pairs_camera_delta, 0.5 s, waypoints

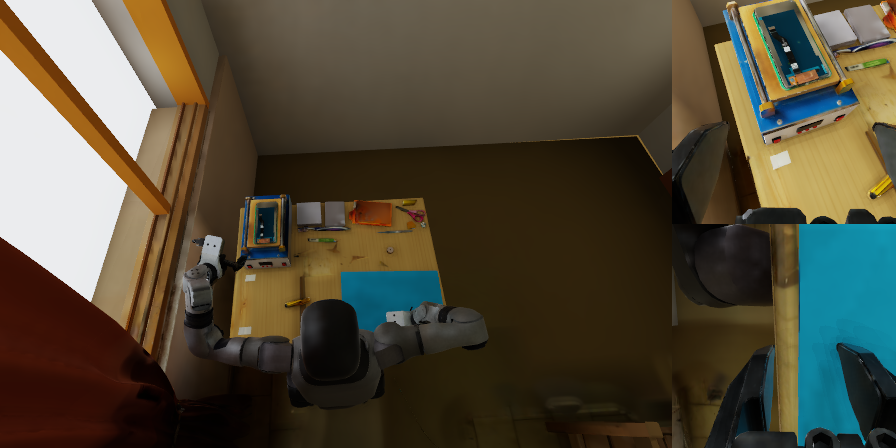R 197 345 1105, -37 57 74, -2 -80 60, 36. L -304 86 1007, 26 -32 91, 95 25 -18, 81. Camera 1169, 0 -49 -87

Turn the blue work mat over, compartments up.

R: position x=+3 y=+9 z=+22 rotation rx=+0.0 ry=+1.1 rz=+0.3 grip=+1 | L: position x=+0 y=+0 z=+0
